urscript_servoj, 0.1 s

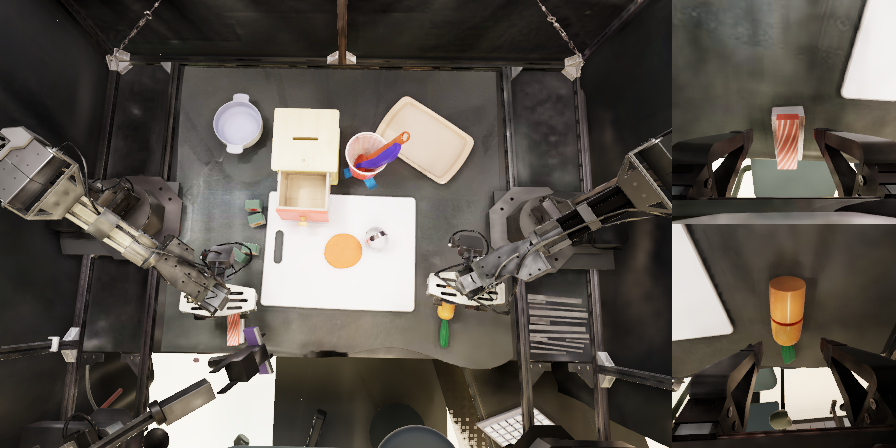R joints 32 -13 49 15 47 120, -180 -269 64, -22 1 -98, -10 -99 1, 57. L joints -36 1 37 -11 46 -122, -219 225 50, -19 -1 -98, 6 -100 0, 58. Camera -201 -18 1019, 20 1 -98, 3 -100 -1
servoj([0.5611, -0.2207, 0.8493, 0.2558, 0.8135, 2.0880]) # right
rq_move(2) # right
servoj([-0.6285, 0.0166, 0.6485, -0.1957, 0.8069, -2.1253]) # left
rq_move(0) # left

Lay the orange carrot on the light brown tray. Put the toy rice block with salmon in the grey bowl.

rq_move(0) # right
servoj([-0.6339, 0.0249, 0.6386, -0.1985, 0.8134, -2.1344]) # left
